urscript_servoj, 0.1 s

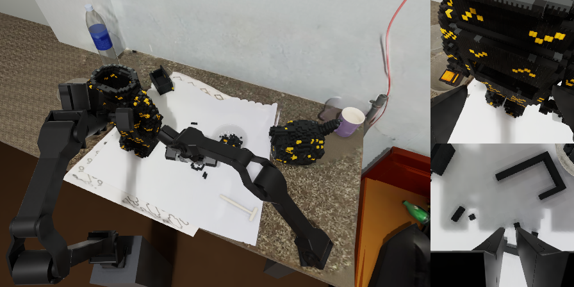R joints 55 137 117 -59 21 63, 345 69 52, 40 -6 -92, -18 -98 -1, 12. L joints 1 70 73 -43 0 1, 355 316 290, 77 1 -64, 1 -100 -1, 86. Camera -133 -1 861, 56 -1 -83, -1 -100 1
servoj([0.9513, 2.3944, 2.0451, -1.0257, 0.3621, 1.1003]) # right
rq_move(219) # right
servoj([0.0156, 1.2177, 1.2793, -0.7511, -0.0027, 0.0179]) # left
rq_move(0) # left

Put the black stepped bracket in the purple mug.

servoj([0.9828, 2.4069, 2.0486, -1.0273, 0.3934, 1.2181]) # right
